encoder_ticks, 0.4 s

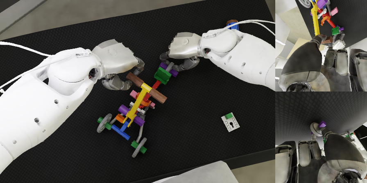R joints 93 -27 -47 55 -79 -19 33, 533 -132 48, -7 24 -97, -77 -63 -10, 11, tips -39 -87 192, -37 -105 193, -20 -77 100, 0 -78 94, 18 -84 82. L joints 120 -33 -40 91 -74 1 20, 458 22 242, -14 -24 -96, 72 -69 7, 16, tips -41 84 191, -41 109 192, -22 77 101, -3 78 96, 16 84 85. Camera 239 62 940, 25 -6 -97, -24 -97 0
3105,1738,1511,2673,1148,1827,2422,11,-39,-87,192,-37,-105,193,-20,-77,100,0,-78,94,18,-84,82,3417,1669,1593,3088,1212,2060,2271,16,-41,84,191,-41,109,192,-22,77,101,-3,78,96,16,84,85

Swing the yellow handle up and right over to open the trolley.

3105,1738,1511,2673,1148,1827,2422,0,-39,-87,192,-38,-105,193,-20,-77,100,0,-78,94,18,-84,82,3440,1626,1614,3123,1202,2094,2271,0,-41,83,191,-41,109,192,-22,77,101,-3,78,96,16,84,85
